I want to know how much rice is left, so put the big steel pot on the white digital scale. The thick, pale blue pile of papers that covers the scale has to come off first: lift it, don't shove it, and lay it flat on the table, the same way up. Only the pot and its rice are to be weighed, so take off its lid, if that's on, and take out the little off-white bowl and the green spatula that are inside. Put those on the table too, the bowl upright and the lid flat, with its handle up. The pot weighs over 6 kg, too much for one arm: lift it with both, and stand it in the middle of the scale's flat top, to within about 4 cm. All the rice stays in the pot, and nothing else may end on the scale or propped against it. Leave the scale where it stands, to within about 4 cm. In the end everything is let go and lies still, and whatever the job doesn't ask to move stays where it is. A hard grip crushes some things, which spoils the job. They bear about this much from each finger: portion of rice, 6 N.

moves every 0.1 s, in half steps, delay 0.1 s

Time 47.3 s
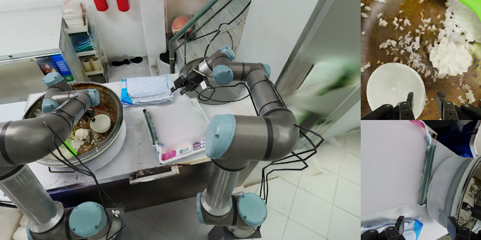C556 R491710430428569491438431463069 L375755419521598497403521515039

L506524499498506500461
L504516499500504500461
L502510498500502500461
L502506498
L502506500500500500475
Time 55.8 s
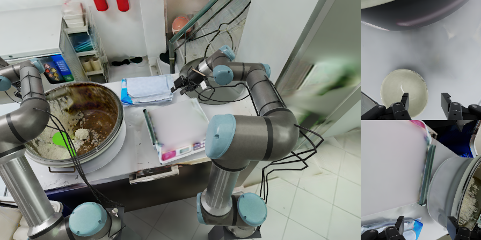C556 R491710430428569491438431463069 L293747458514598512428519433054

L556362422490496510500
L567374407490494510500
L575384399490494510500
L581394392492494511500
L583398388492494511500
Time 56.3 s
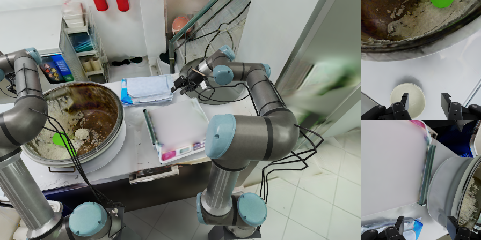C556 R491710430428569491438431463069 L301727446509599507429512431054

L586402387492496511500
L586404387490496510500
L580410394490496510500
L575418401489494512500
L555438427492496509500
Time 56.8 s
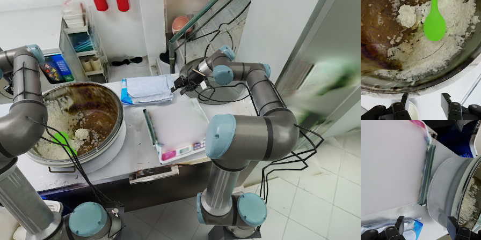C556 R491710430428569491438431463069 L313713430504600503430504429054

L536458450495496507500
L522474472
L511486486
L505490493
L505494497
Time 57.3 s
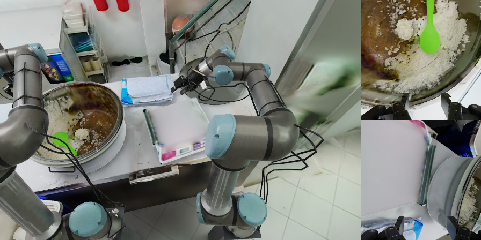C556 R491710430428569491438431463069 L319707422500600500431500427054

L502494498
L502496500
hold
hold
hold
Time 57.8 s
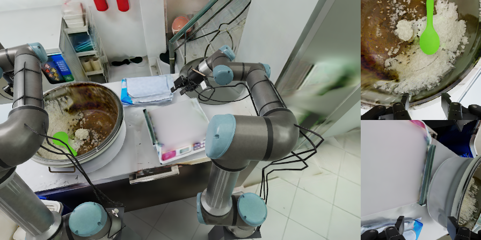C556 R491710430428569491438431463069 L319707422500600499431500427054

hold
L502506498
L509520494
L522544484
L538570471
L554596456
L569620438
L583640421
